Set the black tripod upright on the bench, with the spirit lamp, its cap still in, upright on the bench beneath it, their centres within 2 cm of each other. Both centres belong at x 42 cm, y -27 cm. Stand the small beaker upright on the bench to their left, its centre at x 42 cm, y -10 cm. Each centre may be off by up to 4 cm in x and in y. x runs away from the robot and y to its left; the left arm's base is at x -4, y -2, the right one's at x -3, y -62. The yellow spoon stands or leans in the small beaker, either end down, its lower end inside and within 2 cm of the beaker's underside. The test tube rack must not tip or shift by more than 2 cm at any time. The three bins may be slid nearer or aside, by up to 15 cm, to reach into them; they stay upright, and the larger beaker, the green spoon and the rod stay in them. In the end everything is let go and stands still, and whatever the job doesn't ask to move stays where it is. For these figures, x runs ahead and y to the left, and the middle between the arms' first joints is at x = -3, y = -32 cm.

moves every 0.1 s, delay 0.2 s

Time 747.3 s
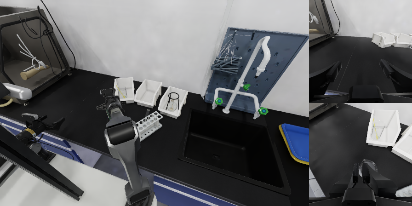C542 R433647407469573561591505540006 L354650387522524595598496479099

R498471504508499502500
R498471504508500502500
R498471504508500502500
R498470504508500502500
R499470504508499502500
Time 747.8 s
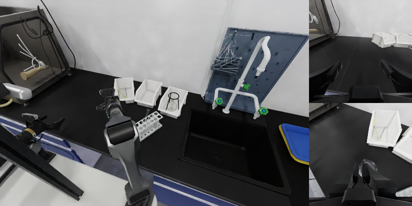C542 R433647407469573561591505541006 L354650387522524595598496479099

R499470504508499502500
R499470504508499502500
R499470504508500502500
R499470504508500503500
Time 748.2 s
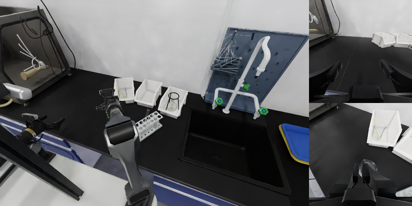C542 R433647407469573561591505541006 L354650387522524595598496479099

R499470504508500503500
R499470504508499502500
R499470504508500502500
R499470504508500503500
R499470504508500503500
R499470504508499502500
R499470504508500502500
R499470504508500503500
R499470504508500503500
R499470504508499502500
R499470504508500502500
R499470504508500503500
R499470504508500503500
R499470504508499502500
R499470504508500502500
R499470504508500503500
R499470504508500503500
R499470504508499502500
R499470504508500502500
R499470504508500502500
R499470504508500503500
R499470504508499503500
R499470504508499502500
R499470504508499502500
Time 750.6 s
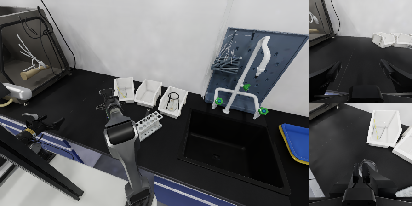C542 R433647407469573561591505541006 L354650387522524595598496479099

R500470504508500502500
R500470504508500502500
R500470504508500502500
R500470504508500502500
R500470504508500502500
R500470504508500502500
R499470504508499502500
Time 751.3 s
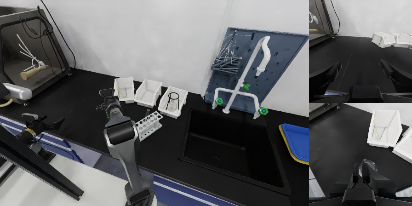C542 R432647407468573561591505541006 L354650387522524595598496479099

R499470504508499502500
R499470504508500502500
R500470504508500502500
R500470504508500502500
R499470504508499502500
R499470504508499502500
R499470504508500502500
R499470504508500502500
R499470504508500503500
R499470504508499502500
R499470504508499502500
